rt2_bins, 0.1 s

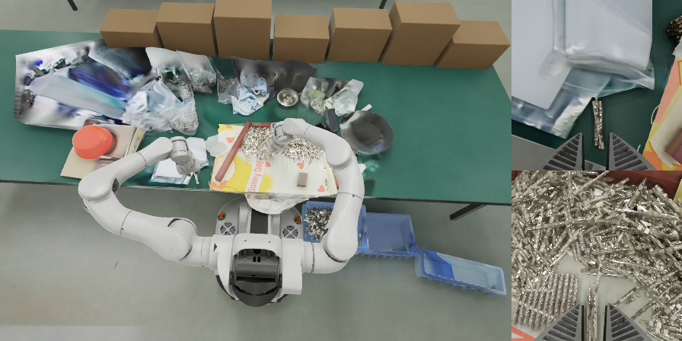R 634 -58 37, 29 8 -95, 26 -97 0, 21. L 454 342 89, 18 6 -98, 32 -95 0, 23. Camera -163 -1 1317, 47 2 -88, 5 -100 0

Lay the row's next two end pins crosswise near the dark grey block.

0 128 128 128 128 128 128 208 128 128 128 128 128 128 204
